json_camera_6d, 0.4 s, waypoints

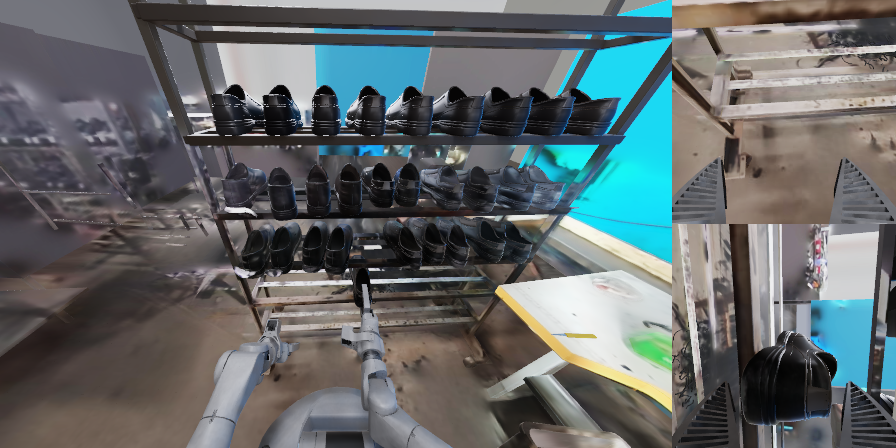R 116 314 820, 3 -41 91, 1 -91 -41, 119. L -215 490 786, -1 44 90, 100 2 0, 119. Base. Camera 559, 1 -84 -54
{"right": {"position": [0.116, 0.314, 0.820], "rotation": [-1.000, -0.017, 0.023, 0.007, -0.913, -0.409], "gripper": 0.119}, "left": {"position": [-0.215, 0.490, 0.786], "rotation": [0.013, -0.899, 0.437, 1.000, 0.015, 0.001], "gripper": 0.119}, "base": [0.000, 0.000, 0.000]}

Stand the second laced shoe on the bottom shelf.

{"right": {"position": [0.116, 0.335, 0.784], "rotation": [-0.999, -0.023, 0.022, 0.012, -0.913, -0.407], "gripper": 0.120}, "left": {"position": [-0.215, 0.490, 0.786], "rotation": [0.013, -0.899, 0.437, 1.000, 0.015, 0.001], "gripper": 0.119}, "base": [0.000, 0.000, 0.000]}
